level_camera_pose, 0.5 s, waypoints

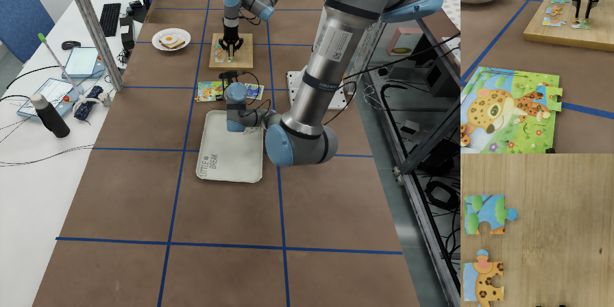R -6 948 1370, 0 100 1, 100 0 3, 20. L -29 965 1041, -16 72 68, 98 1 22, 0. Camera 984, -1 81 59, 100 1 0
R498737593500600501600500503020 L493741510484572568598501522000

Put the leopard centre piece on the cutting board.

R491732577500600500596500528021 L493742510484572567598500522000
